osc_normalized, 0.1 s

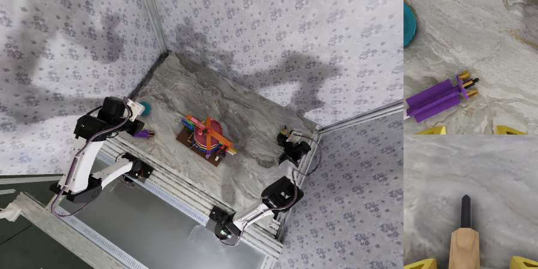R 618 -389 12, 83 23 -52, 26 -97 -1, 40. L 205 320 250, 38 1 -92, 3 -100 0, 26. Camera 168 -44 942, 20 11 -97, 50 -87 0

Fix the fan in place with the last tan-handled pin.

[-0.001, 0.003, 0.000, 0.000, 0.000, 0.000, 0.13, 0.003, 0.000, 0.001, 0.000, 0.000, 0.000, 0.46]
